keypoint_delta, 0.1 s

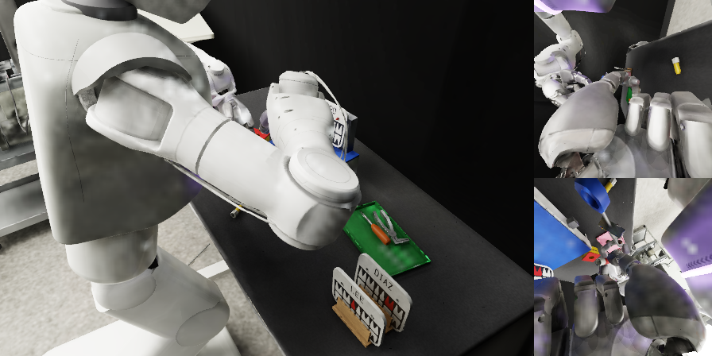R -1 570 887, -31 93 18, -46 3 -89, 7, tips -45 -86 191, -43 -100 191, -30 -74 98, -9 -79 96, 11 -86 85. L -79 646 922, -8 27 -96, 53 83 19, 16, tips -47 82 193, -47 108 195, -25 80 101, -5 81 94, 14 86 83. Camera 819, 0 63 77, 100 0 0

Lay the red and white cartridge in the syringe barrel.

R491457496510503491522505501r500500500 L494500505504430484525453497t500500500
